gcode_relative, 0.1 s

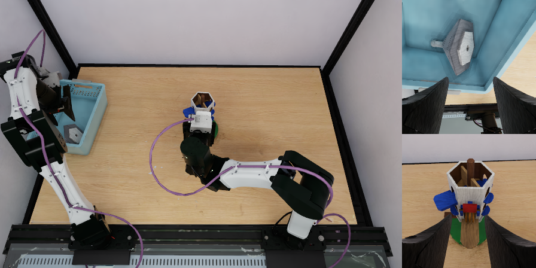R 332 -4 198, 100 -7 -5, -7 -100 -2, 44. L 377 471 144, 14 -11 -98, 19 -97 14, 60. Camera -152 0 963, 50 -1 -87, 0 -100 1

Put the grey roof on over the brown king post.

T1 G91 G1 X0.0 Y0.0 Z0.0 A0.0 B0.0 C0.0 S44.4
T2 G91 G1 X0.3 Y3.5 Z-1.7 A0.3 B0.4 C0.3 S60.5
